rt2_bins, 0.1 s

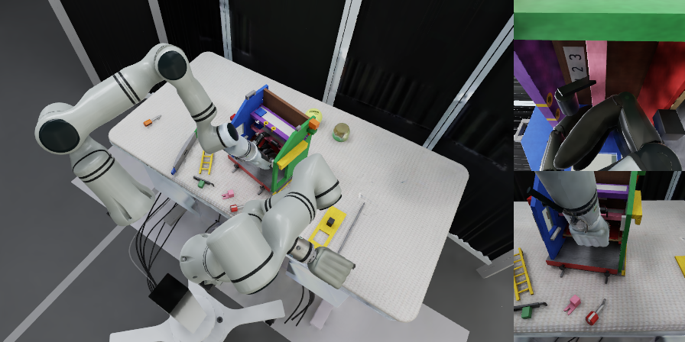R 255 -348 49, 75 3 -66, 4 -100 0, 34, tips -17 95 113, -33 123 135, -29 87 77, -41 86 60, -60 81 54. L 461 24 131, 94 35 3, 3 0 -100, 11, tips 14 97 105, 40 108 134, 36 84 80, 48 85 63, 64 81 53. Camera -136 -338 976, 46 31 -83, 57 -82 0

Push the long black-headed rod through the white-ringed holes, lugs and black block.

0 129 127 126 126 129 126 170 128 128 128 128 128 128 128 128 128 128 128 128 128 128 128 128 128 128 128 128 128 255 128 128 128 128 128 128 128 128 128 128 128 128 128 128 128
